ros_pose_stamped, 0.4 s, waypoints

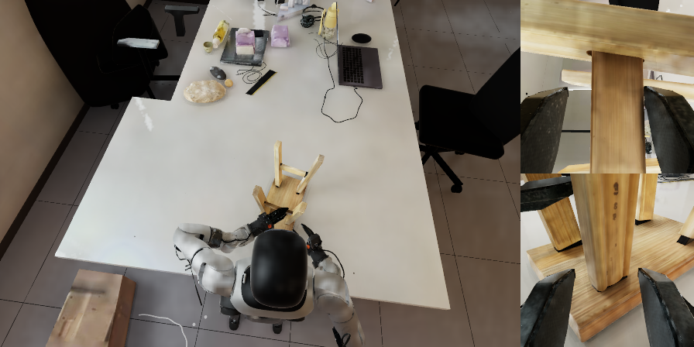R 232 -88 76, 80 60 -7, 60 -80 0, 33. L 268 -33 135, 57 -82 12, 14 -5 -99, 39. Camera -146 40 1057, 52 3 -86, 9 -100 3
right_pose: {position: {x: 0.2319, y: -0.0881, z: 0.0760}, orientation: {x: -0.693, y: -0.231, z: -0.648, w: 0.215}}
right_gripper: {position: 0.0333}
left_pose: {position: {x: 0.2679, y: -0.0330, z: 0.1347}, orientation: {x: -0.169, y: 0.641, z: -0.704, w: 0.256}}
left_gripper: {position: 0.0389}

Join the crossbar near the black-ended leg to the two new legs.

right_pose: {position: {x: 0.2393, y: -0.0997, z: 0.1040}, orientation: {x: -0.684, y: -0.218, z: -0.663, w: 0.215}}
right_gripper: {position: 0.0000}
left_pose: {position: {x: 0.2468, y: 0.0192, z: 0.1182}, orientation: {x: -0.192, y: 0.642, z: -0.691, w: 0.272}}
left_gripper: {position: 0.0402}
